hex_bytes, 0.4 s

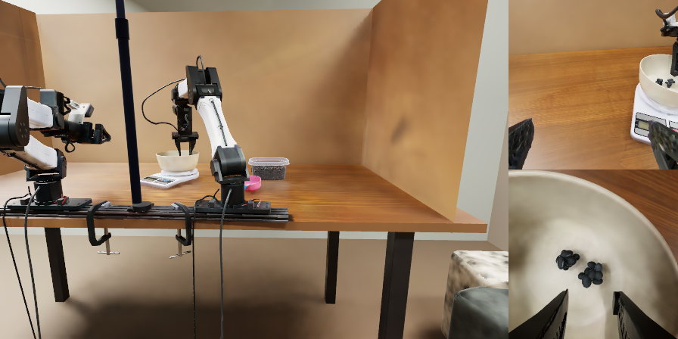R -280 193 1220, -6 99 15, 96 1 29, 31. L -547 105 1054, 23 27 94, 97 0 -23, 95. Camera 290, 0 20 98, 100 0 0

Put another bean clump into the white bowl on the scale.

7D29FA4EC8057F7880B95800800800800800800000
